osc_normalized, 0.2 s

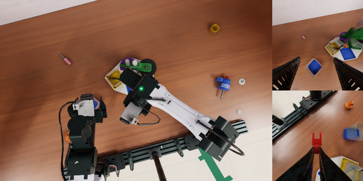R 211 51 116, -42 43 -80, 71 71 1, 12. L 305 197 172, 76 -10 -64, -20 -98 -8, 86. Camera 263 22 888, 4 -1 -100, -26 -97 0

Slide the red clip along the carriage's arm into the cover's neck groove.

[0.132, -0.197, 0.160, -0.003, -0.004, -0.264, 1.00, 0.121, -0.225, -0.095, 0.055, -0.146, -0.249, -1.00]
